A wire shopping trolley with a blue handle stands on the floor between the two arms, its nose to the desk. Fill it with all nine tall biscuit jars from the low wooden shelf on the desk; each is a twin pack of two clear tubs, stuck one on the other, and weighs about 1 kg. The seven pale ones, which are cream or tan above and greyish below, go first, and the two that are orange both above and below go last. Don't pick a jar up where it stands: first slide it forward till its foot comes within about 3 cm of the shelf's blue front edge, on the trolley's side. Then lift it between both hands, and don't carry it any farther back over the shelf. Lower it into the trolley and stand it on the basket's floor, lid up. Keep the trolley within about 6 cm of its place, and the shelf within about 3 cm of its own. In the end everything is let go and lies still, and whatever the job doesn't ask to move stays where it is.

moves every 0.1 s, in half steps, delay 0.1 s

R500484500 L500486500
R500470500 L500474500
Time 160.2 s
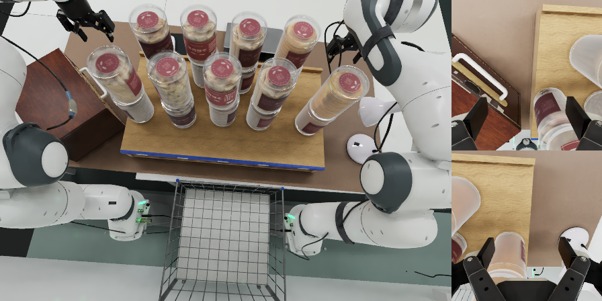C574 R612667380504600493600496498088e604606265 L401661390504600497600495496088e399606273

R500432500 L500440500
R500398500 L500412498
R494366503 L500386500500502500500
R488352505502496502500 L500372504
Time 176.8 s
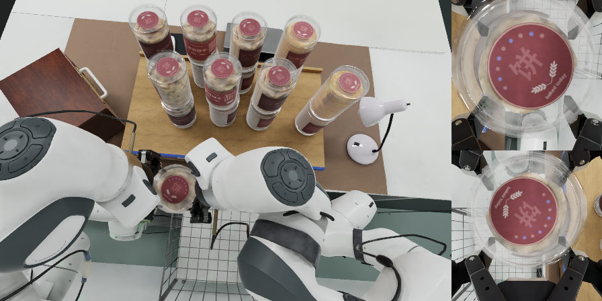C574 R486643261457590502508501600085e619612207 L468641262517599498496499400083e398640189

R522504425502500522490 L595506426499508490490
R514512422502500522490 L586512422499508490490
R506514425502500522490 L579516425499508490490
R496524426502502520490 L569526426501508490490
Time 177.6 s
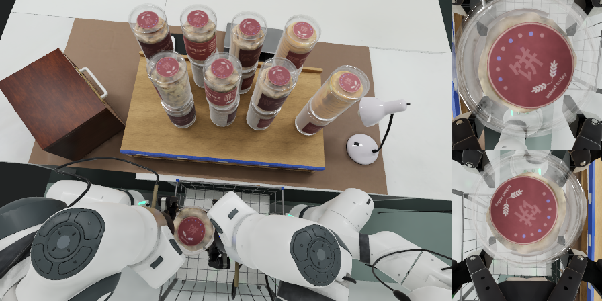C574 R495653237457590501505502600084e634622198 L476651238515599497495497400082e392652183

R470536443504504522490 L546538443503504488490
R472538443504504522490 L548538443503504488490
R472538443504504520490 L548538443503502488490e463536494
R472534449504504520490 L549536449502502486490e460526500
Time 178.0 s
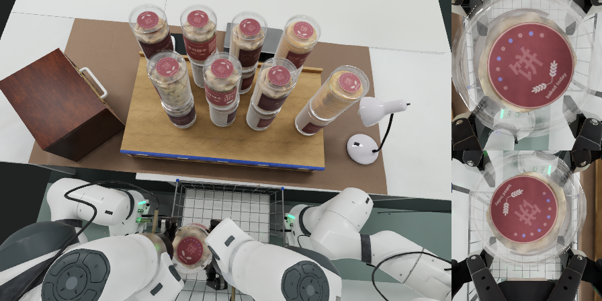C574 R493661225456590501505501600083e637625196 L475660226515599496494497400082e385660181

R472536449502504520490 L549536449502502486490
R472536449502504522490 L549536449502502486490
R473532455502504522490 L551534454502502486490e457514509
R473536459504506520490 L552536458504500485490e453512513
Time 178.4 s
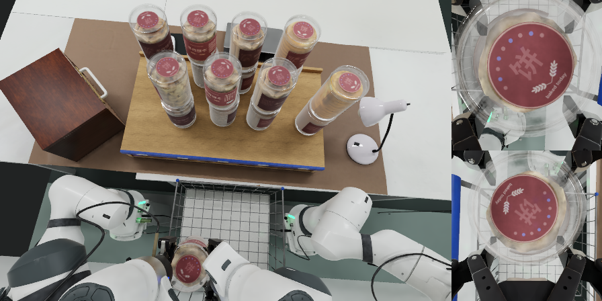C574 R492670213456590500504502600082e639627195 L474668213514599495493496400082e376666182

R472540461504506520490 L550540458506500485490
R468536465504506520490 L546536463504500485490
R463542472504506520490 L539542472504500485490e452510519
R458548482504506518490 L534550480506498483490e446514524
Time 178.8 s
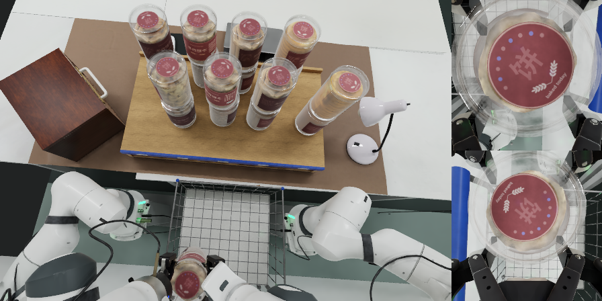C574 R491678202456590500504502600081e640629194 L472677202514599495492496400082e365669185

R457546493504506518490 L533546490504496483490
R448550500502508518490 L522552498504498485490
R440556506500508516490 L513556505504496485490e443516534
R443546516499508514500 L518544514505496487490e451502535
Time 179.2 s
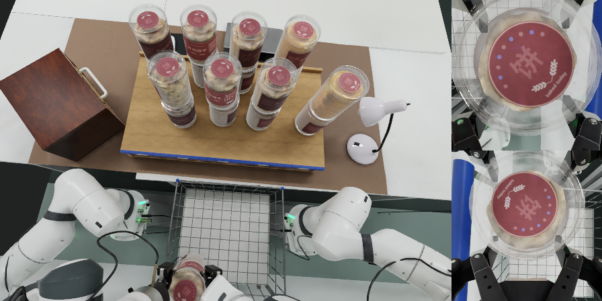C574 R489688194453588502504500600077e639631191 L469686195514599495491496400080e354672191

R442548520499508512504 L522546520506496485500
R440540524497508512507 L530540521506496485504
R444532526497506512508 L537534524506496485506e473484529
R459532529497506510500 L537530524507496487506e477474529
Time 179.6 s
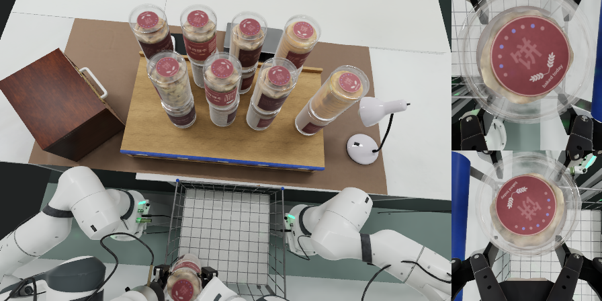C574 R486697192452588503504500600078e635630190 L465696193515599495491496400076e344673198

R469528529499504510500 L535522524505496487500
R473522529499504512500 L535518524503496492500
R475514531499504510500 L535510524501498494500e493440525
R479512532501504510500 L535508526e497432526
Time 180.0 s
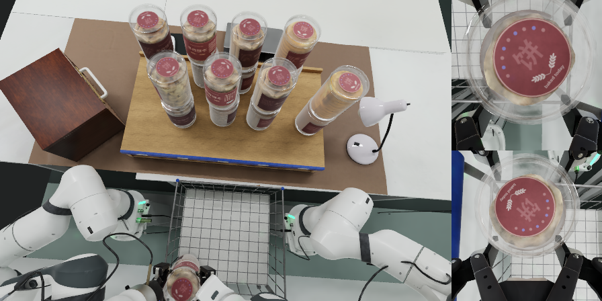C574 R485703191452588502505501600078e633629189 L464701193519598496492497400078e339674203

R481508532501504510500 L531506527
R483508532501504510500 L525506528
R485510534501504510500 L523506530506498499500e499438524
R490516535501504508500 L520510532508498499500e501444524
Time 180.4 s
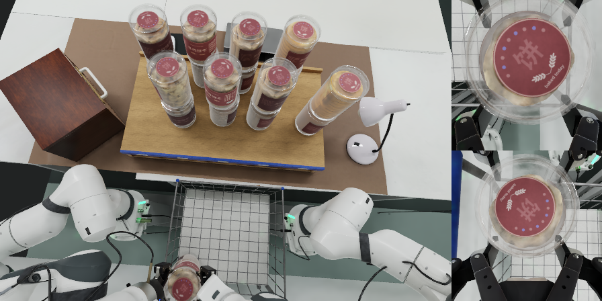C574 R485704191452587502505500600078e632629189 L464703192520598493492495400078e336670208

R492516537501504508500 L522510534510498499500
R494516539501504506500 L522508538512498501500
R494516543501504506500 L522506540512498501500
R496516543500504504500 L525506542514498502500
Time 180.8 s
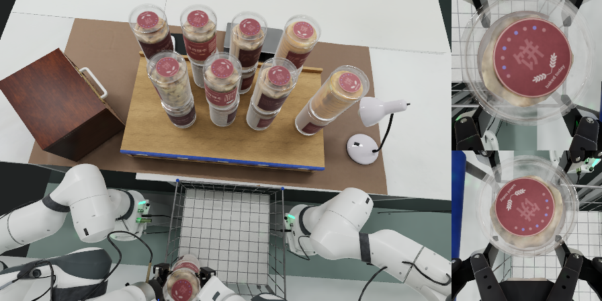C574 R484704190450587502505501600078e633629189 L464704191521597491492493401078e334667211

R497516545500504504500 L525506542514498502500
R497516545 L525506542514498502500
R497516545 L525506542514498502500
R497516545 L525506542514498502500
R497516545 L525506542514498502500
R497516545 L525506542514498502500
R497516545 L525506542514498502500
R497516545 L525506542514498502500
R497516545 L525506542514498502500
R497516545 L525506542514498502500
R500500500500500500500 L500500500500500500500
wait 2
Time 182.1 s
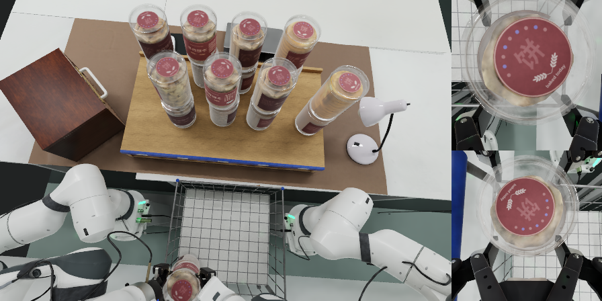C574 R484704189450587501504501600078e633629189 L463704191521597491493492401078e334667212

R498504516 L509498507
R495508531502506500500 L517496510
R494508535502506500500e494500497 L517496512e516500478
R494508535502506500500e494500497 L517496512e516500476
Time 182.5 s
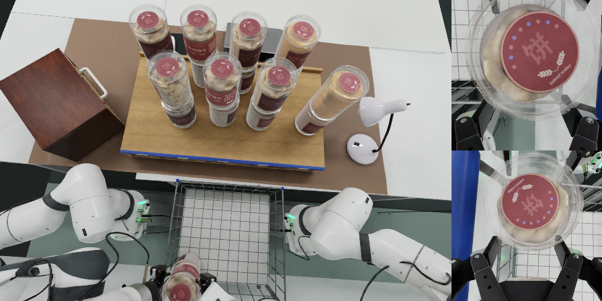C574 R485703186450587500502502600078e633629190 L462704190522597490493492401078e332667214

R494508535502506500500 L517496512
R494508535502506500500 L517496512
R498518538502510504509 L513500509512500501510
R500530542505516506509 L511504505520500502510
R513520543505516506509 L499496506520500502509e506482497
R527514545504514502500 L480486502519502504500e498476516
R528484551506512501500 L472460499515502504500
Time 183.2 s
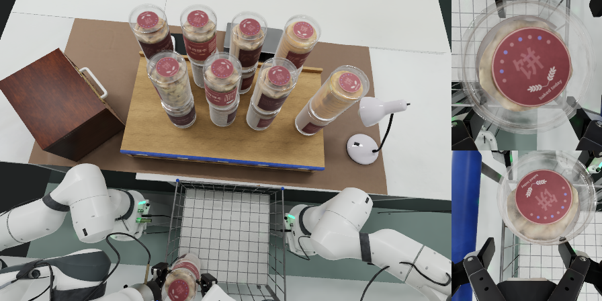C574 R485703184449586500505503600087e634629190 L463704191523597494494495400088e333667213

R526460558508510501500 L470438497511504505500
R526430572510512501500 L476410501509504505500e507434525
R525412580512512501500 L480394504507506509500e518420518
R535422601512514499500 L491408525505506512500
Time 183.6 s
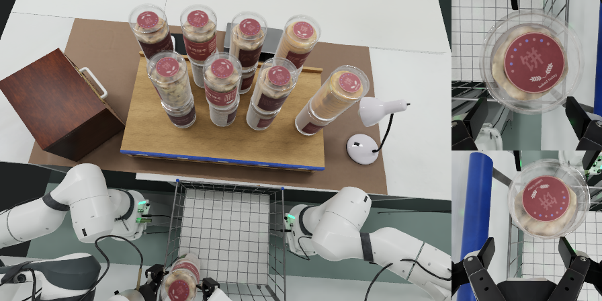C574 R486695183449586498504505600087e637629192 L463695192527596498495499400088e332665215

R545442618512514497500 L500426542505506513500
R552462631512514497500 L512444559505504513500
R559474639512512495500 L520452570507506511500
R563482642513508495500 L526452574507508509500
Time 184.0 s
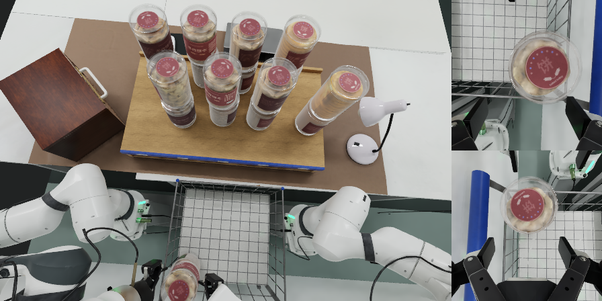C574 R489682190450586499506505600087e641629194 L465684199527596497496498400088e334658217

R568486644513508495500 L528450575507510507500
R569488641512506495500 L528448575509510505500
R573488637512506495500 L530446575509510505500
R574488633510506495500 L530446575507510505500
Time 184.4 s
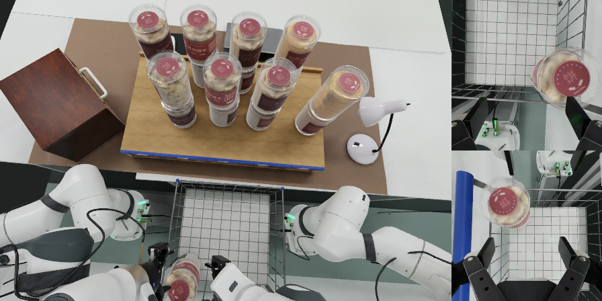C574 R494675204452588500507504600087e644630197 L470678211528596497497498400088e338653215

R564502606510506495500 L520458552507510507500
R563504602510506495500 L520458554507510507500
R566504606510504495500 L524456560507512505500
R571498615509504493500 L529450569507512505500
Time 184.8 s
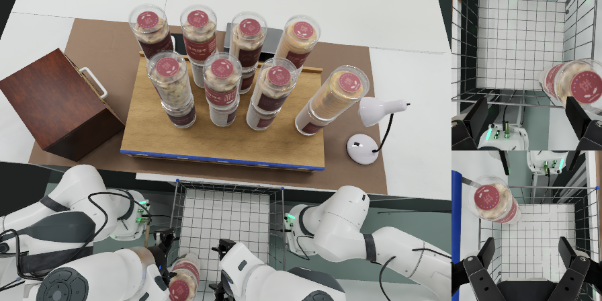C574 R499669214453588501507503600087e647631198 L474673220530596497497498400088e342648213

R563506598508504495500 L520458554507510505500
R565504598508504495500 L522458556507510507500
R567504601509504493500 L525454562507510507500
R572498609509506493500 L530448573507510505500
